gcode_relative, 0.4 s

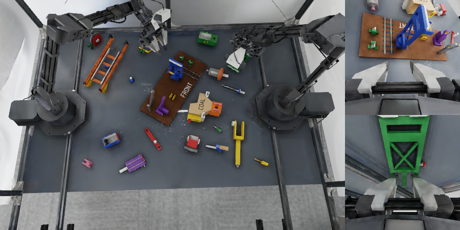R 284 -350 35, 26 -20 -94, 59 81 -1, 26. L 253 35 88, -62 -45 -64, -76 53 37, 43. Camera -319 -13 968, 30 1 -95, -2 -100 -1

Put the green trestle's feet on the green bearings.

T1 G91 G1 X0.2 Y-0.9 Z-0.5 A0.0 B0.0 C0.0 S21.5
T2 G91 G1 X0.0 Y0.0 Z0.0 A0.0 B0.0 C0.0 S43.3
